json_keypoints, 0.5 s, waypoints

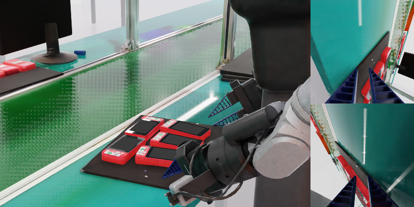R 181 -100 20, 75 41 -52, -57 0 -82, 24. L 128 258 20, 81 -11 -57, 57 -1 82, 24. Camera -285 1048 519, 46 -82 -35, -87 -49 0
{"right": {"points": [91.6, -149.3, 82.8, 194.0, -100.0, 38.3, 168.8, -99.8, 2.4]}, "left": {"points": [30.5, 271.4, 88.8, 140.9, 258.0, 38.4, 115.4, 258.4, 2.1]}}

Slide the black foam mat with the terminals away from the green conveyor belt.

{"right": {"points": [38.2, -170.8, 81.7, 139.0, -118.9, 36.3, 112.3, -118.8, -0.2]}, "left": {"points": [3.8, 238.0, 88.7, 113.6, 222.1, 37.7, 87.4, 222.2, 1.2]}}
